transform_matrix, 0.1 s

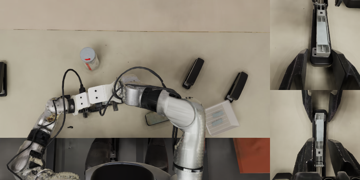R 251 46 67, -9 27 -96, 98 21 -3, 18. L 243 84 9, 19 -88 -43, -98 -22 1, 29. Camera 153 -2 855, 16 -3 -99, 3 -100 3
right matrix: -0.197 0.977 -0.085 0.251 0.940 0.213 0.266 0.046 0.278 -0.028 -0.960 0.067; gripper: 0.018
left matrix: 0.107 -0.976 0.190 0.243 -0.420 -0.218 -0.881 0.084 0.901 0.014 -0.434 0.009; gripper: 0.029

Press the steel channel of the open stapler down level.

right matrix: -0.202 0.976 -0.085 0.251 0.937 0.217 0.272 0.049 0.284 -0.025 -0.959 0.068; gripper: 0.019
left matrix: 0.107 -0.976 0.191 0.243 -0.421 -0.219 -0.880 0.084 0.901 0.014 -0.434 0.009; gripper: 0.000
